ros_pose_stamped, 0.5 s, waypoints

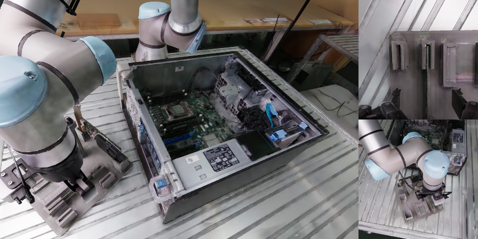R 498 -359 32, 0 0 -100, -87 -49 0, 68. Camera 721 -273 495, -55 38 -74, 42 90 15
pose: {position: {x: 0.4982, y: -0.3587, z: 0.0317}, orientation: {x: -0.864, y: 0.503, z: -0.001, w: 0.001}}
gripper: {position: 0.0677}

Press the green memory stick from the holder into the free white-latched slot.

pose: {position: {x: 0.4980, y: -0.3585, z: 0.0319}, orientation: {x: -0.864, y: 0.503, z: 0.000, w: 0.002}}
gripper: {position: 0.0263}
